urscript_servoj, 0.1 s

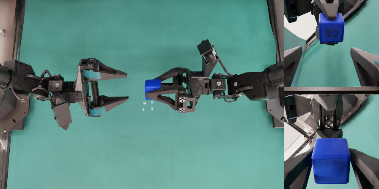R joints -1 9 54 -1 -60 46, -3 -15 153, 0 100 -6, 71 -4 -70, 39. L joints 0 3 64 0 -68 45, 1 66 158, 0 -100 0, -71 0 -71, 62. Camera -155 5 778, 22 1 -98, -1 -100 -2
servoj([-0.0156, 0.1620, 0.9428, -0.0091, -1.0474, 0.7979]) # right
rq_move(97) # right
servoj([-0.0022, 0.0609, 1.1201, -0.0002, -1.1795, 0.7875]) # left
rq_move(5) # left

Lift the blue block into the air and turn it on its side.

servoj([-0.0293, 0.2242, 0.8931, -0.0066, -1.1317, 0.8067]) # right
rq_move(155) # right
rq_move(1) # left
